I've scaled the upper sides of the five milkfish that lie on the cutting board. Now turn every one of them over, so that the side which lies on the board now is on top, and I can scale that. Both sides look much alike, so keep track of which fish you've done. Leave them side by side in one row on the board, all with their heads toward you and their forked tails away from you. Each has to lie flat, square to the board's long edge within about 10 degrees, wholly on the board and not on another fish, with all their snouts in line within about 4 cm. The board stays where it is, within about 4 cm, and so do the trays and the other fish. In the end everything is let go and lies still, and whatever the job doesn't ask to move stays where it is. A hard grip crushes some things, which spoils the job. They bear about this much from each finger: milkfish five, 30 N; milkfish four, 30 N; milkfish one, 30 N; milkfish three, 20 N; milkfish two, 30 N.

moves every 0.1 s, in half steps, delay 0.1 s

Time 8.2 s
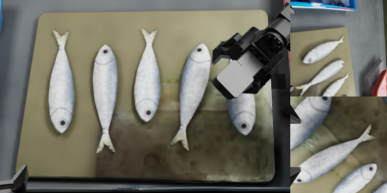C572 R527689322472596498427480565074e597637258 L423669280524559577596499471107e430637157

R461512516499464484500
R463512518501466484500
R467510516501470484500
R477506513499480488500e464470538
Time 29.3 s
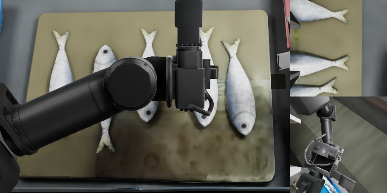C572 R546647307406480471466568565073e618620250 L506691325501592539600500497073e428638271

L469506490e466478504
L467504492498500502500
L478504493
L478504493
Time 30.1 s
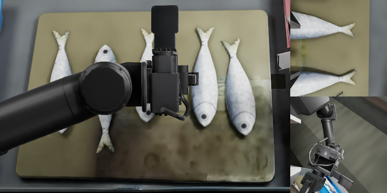C572 R546647307406480471466568565073e618620250 L496692322501593537600500497073e418633270

L477504491
L479504491496498500500
L480506493
L482506495e480478503
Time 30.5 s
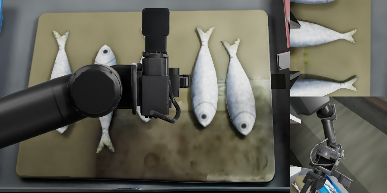C572 R546647307406480471466568565073e618620250 L493692321500593536600501497073e414631270

L484504493e480474505
L484502497
L486504495
L486504495
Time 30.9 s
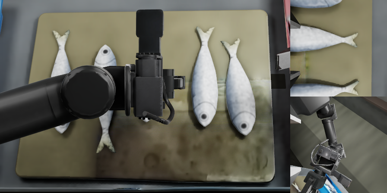C572 R546647307406480471466568565073e618620250 L491692320501593536600500497073e412628270

L486504495
L488506495496498498500e488480505
L488506495e488478507
L484502499
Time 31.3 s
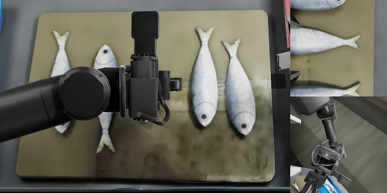C572 R546647307406480471466568565073e618620250 L489693320501594535600500497073e410627270

L486502497
L486504495
L486504495
L486504495e490482505
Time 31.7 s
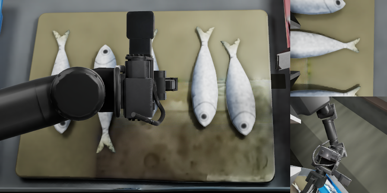C572 R546647307406480471466568565073e618620250 L487692319501594535600500498073e408625270

L488506495e490480505
L488504497
L492504496
L494502498
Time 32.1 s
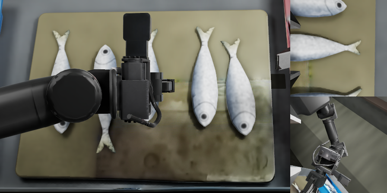C572 R546647307406480471466568565073e618620250 L486693319501594535600500497073e407623270

L496502498
L496502498
L496502498
hold
